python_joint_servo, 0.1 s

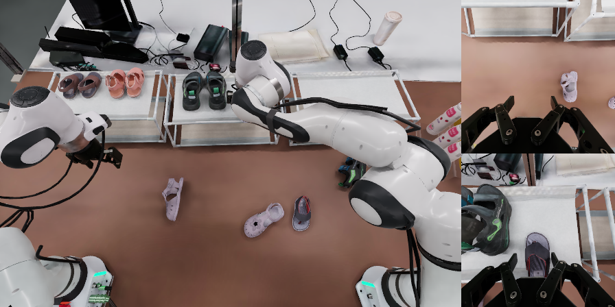R joints 44 43 -7 -67 -4 122 38, 634 -27 214, 27 2 -96, 8 -100 0, 80. L joints -49 -40 32 -155 22 117 -35, 335 438 253, 0 0 -100, 4 -100 0, 83. Camera 6 6 1012, 46 2 -89, 3 -100 0
right.servo_j([0.776, 0.751, -0.122, -1.170, -0.069, 2.129, 0.669])
right.gripper.move(0.080)
left.servo_j([-0.862, -0.706, 0.557, -2.704, 0.376, 2.036, -0.615])
left.gripper.move(0.083)

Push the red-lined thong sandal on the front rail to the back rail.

right.servo_j([0.829, 0.615, -0.138, -1.402, -0.115, 2.235, 0.728])
left.gripper.move(0.084)
